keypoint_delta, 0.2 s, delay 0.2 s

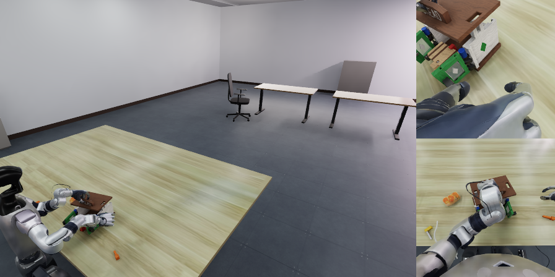R -578 941 992, -40 61 68, 91 17 38, 40, tips -2 70 136, 0 124 134, -12 81 87, -26 81 86, -39 85 77. L -767 933 1127, 40 91 -11, 30 -1 95, 13, tips 3 81 132, 3 110 132, 12 82 88, 27 82 88, 40 85 79. Camera 1109, 0 41 91, 100 0 0

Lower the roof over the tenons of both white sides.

R483458468551541502556494511t500500500i500500500m500500500r500500500 L500500500496500487504499513t500500500i500500500m500500500r500500500l500500500
